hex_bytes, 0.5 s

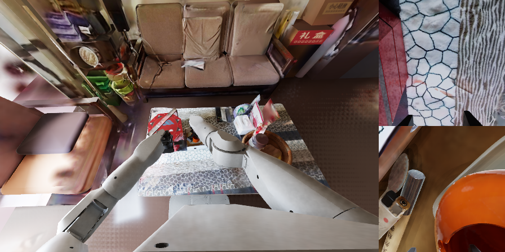R 63 916 436, 20 96 -17, -72 26 64, 32. L -149 779 280, 0 100 -1, 11 -1 -99, 32. Base. Camera 989, -2 86 52, 100 2 0

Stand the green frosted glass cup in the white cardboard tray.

80B8337D87E17F97F0A02800800800800800800A58800800800
